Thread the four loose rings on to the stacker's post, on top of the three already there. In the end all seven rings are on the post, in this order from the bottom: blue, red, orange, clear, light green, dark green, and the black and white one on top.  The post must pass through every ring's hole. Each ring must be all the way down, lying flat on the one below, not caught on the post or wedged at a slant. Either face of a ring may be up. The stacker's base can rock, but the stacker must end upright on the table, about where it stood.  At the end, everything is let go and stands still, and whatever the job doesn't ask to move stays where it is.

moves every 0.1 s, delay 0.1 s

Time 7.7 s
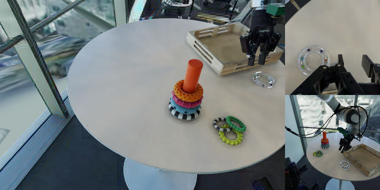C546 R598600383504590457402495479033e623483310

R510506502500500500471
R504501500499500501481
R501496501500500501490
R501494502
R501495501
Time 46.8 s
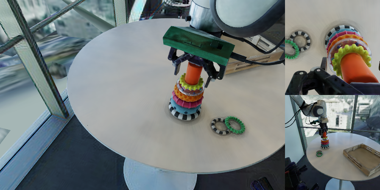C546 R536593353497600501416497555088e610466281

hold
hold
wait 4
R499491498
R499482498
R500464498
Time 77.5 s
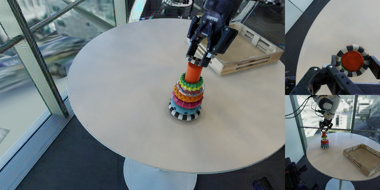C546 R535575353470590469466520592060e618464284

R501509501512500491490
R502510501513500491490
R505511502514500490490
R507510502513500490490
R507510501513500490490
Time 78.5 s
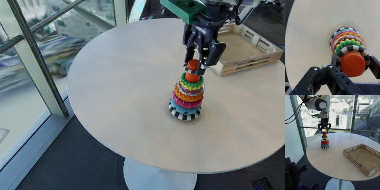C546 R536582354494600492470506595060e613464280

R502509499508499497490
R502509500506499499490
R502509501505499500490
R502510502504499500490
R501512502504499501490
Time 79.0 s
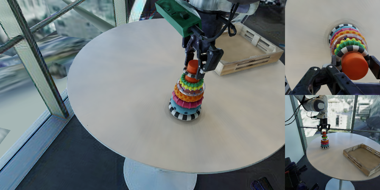C546 R536584354499600497470502595060e612465279

R500512501504498501490
R500513501503498501490
R500513500503498501490
R500511501503498501490
R500508501503498501490
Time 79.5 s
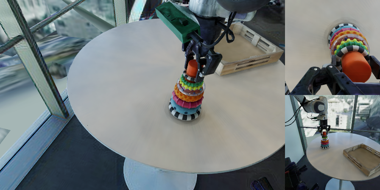C546 R536587354499600497471502596060e611465280

R500506501503498501490
R500504501503498501490
R500503501504498501490
R500503501504498501490
R500503499503498501490
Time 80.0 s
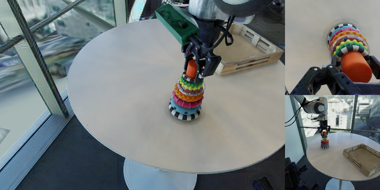C546 R536588354499600498470501596060e611466280

R501502498
hold
R502498500
R502497500
R502497500
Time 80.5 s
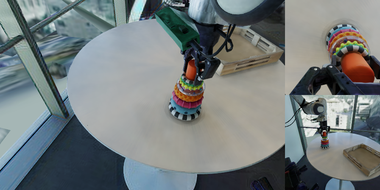C546 R536590354498600500469499595060e610466280

R501497499
R500498499
hold
hold
hold
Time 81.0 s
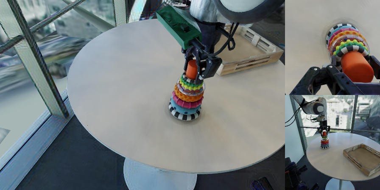C546 R536589354498600501469499595060e611465279

hold
R500501499500500500528
R500501499500500500528
R499500500500500500528
R499500500500500500521
R499500500500500500512
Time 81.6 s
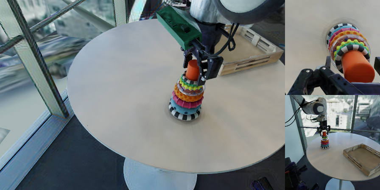C546 R537589354498600501469499595081e611465279

hold
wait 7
R500490501
R500479501
R500459501
R502443499
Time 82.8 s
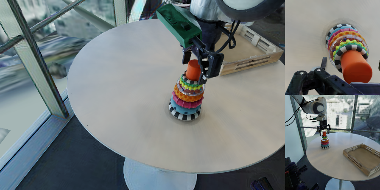C546 R536586354497600501469498595088e612464278

R503440499
R504443498
R504464499
R504483499498501498500
R504496500498502497500
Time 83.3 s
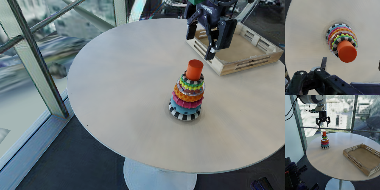C546 R536567354496600502468496595088e618460273

R503502501498502497500
R502503501498502497500
R502502501498502498500
R501502503
R500501504
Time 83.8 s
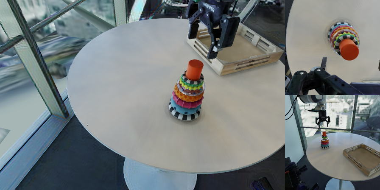C546 R537567353497600501468498595088e618459273

R499501503
R499500502
hold
hold
hold
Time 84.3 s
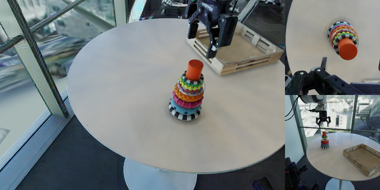C546 R537567354498600500469499595088e617460274

hold
hold
hold
hold
hold
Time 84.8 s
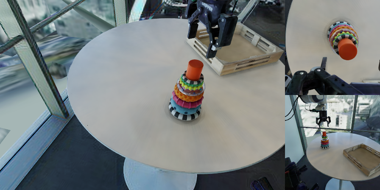C546 R537567354498600500469499595088e617460274

hold
hold
hold
hold
hold
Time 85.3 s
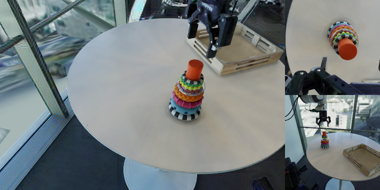C546 R537567354498600500469499595088e617460274

hold
hold
hold
hold
hold
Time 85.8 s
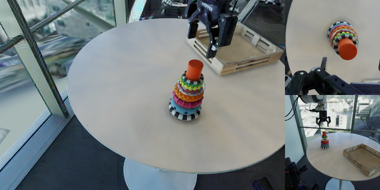C546 R537567354498600500469499595088e617460274

done
